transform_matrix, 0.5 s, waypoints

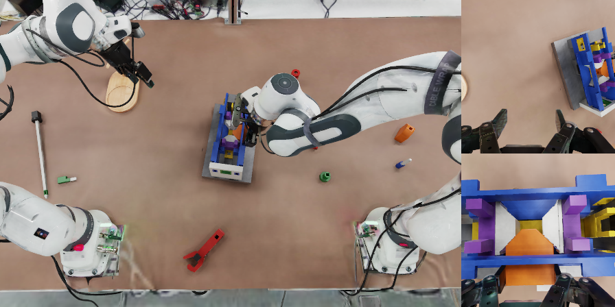R 328 -42 106, 3 22 -98, 99 -15 -1, 61. L 443 308 270, -12 -33 -94, -45 -82 35, 70. Camera -86 22 1039, 34 0 -94, -1 -100 0
right matrix: 0.151 0.988 0.027 0.328 0.964 -0.154 0.218 -0.042 0.220 -0.007 -0.976 0.106; gripper: 0.061
left matrix: 0.882 -0.454 -0.125 0.443 -0.469 -0.820 -0.328 0.308 0.047 0.348 -0.936 0.270; gripper: 0.070

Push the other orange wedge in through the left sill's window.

right matrix: 0.152 0.988 0.026 0.327 0.964 -0.154 0.216 -0.045 0.217 -0.008 -0.976 0.112; gripper: 0.076
left matrix: 0.881 -0.456 -0.126 0.443 -0.471 -0.819 -0.328 0.308 0.046 0.348 -0.936 0.270
